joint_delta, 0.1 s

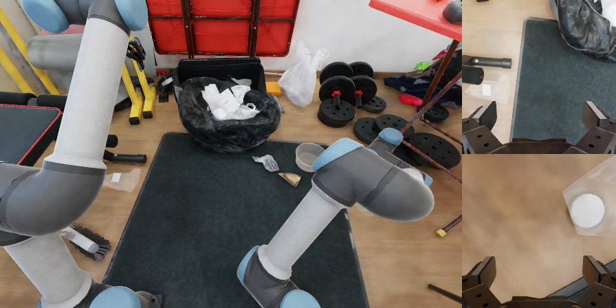R joints -227 -53 86 -123 -90 79, 561 -666 49, 0 0 -100, -80 60 0, 85. L joints -189 -73 40 -67 -90 -12, 610 283 568, 17 -3 -98, 4 -100 3, 85. Camera -55 -60 953, 64 1 -77, 2 -100 1

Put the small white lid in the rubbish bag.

L523440515546501502501
